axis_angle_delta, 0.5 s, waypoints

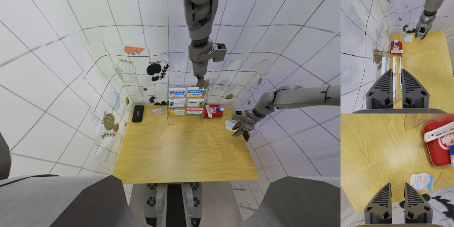R 371 -451 91, 0 0 -100, 94 -35 0, 49. L 520 -146 402, 23 -27 -94, -97 -4 -22, 31. Base. Head 0 53. Camera 52 25 745, 60 1 -80, 1 -100 0

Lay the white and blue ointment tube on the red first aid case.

done
